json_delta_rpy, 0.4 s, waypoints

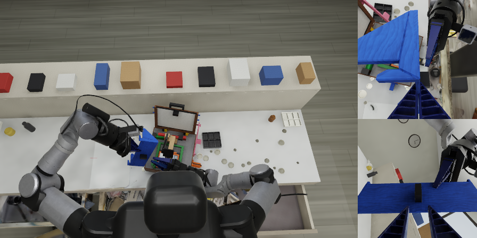R 297 67 266, 28 91 30, 19 -36 91, 29. L 331 124 326, -11 -63 -77, -98 -5 19, 4. Camera -1 -26 1341, 42 -2 -91, -4 -100 1

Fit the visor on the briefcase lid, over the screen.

{"right": {"position": {"x": 12.3, "y": 46.5, "z": 16.1}, "rotation": {"roll": 0.4, "pitch": -0.4, "yaw": 0.5}, "grip": 0.29}, "left": {"position": {"x": 0.0, "y": 0.2, "z": 0.0}, "grip": 0.00}}
